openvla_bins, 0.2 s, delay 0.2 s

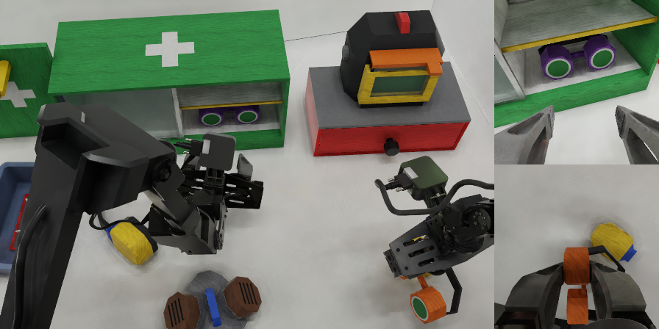R 235 140 781, -19 39 90, 92 -25 30, 28. L -43 -11 905, 9 -56 82, 98 19 2, 55. Camera 826, 0 -55 -83

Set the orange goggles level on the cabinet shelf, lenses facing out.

97 105 130 135 116 126 0 141 147 100 141 153 181 201
